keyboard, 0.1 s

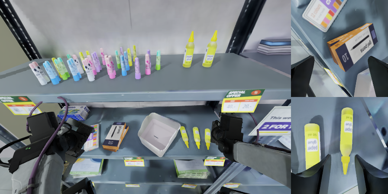R 364 503 347, 46 54 70, 88 -16 -45, 39. L -272 420 291, -20 68 70, 44 -58 69, 87. Camera 557, -2 57 82, 100 3 0

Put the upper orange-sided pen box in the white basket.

R> x1 L> d5 f4 w4 e3 j2
